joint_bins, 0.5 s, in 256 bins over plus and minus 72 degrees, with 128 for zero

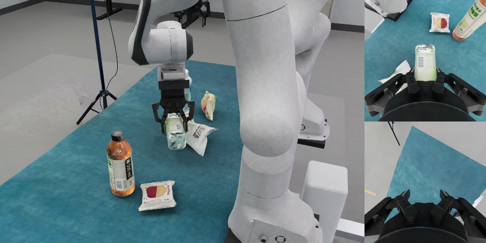R joints -26 -5 -3 -130 0 125 -9, 442 -497 260, 0 0 -100, -91 -42 0, 85. L joints 0 17 -41 -136 24 123 138, 316 12 77, -20 37 -91, 88 47 0, 52. Camera -52 902 689, 31 -80 -52, -93 -36 0

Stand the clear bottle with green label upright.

128 128 128 128 128 128 128 255 127 125 129 126 130 129 117 37
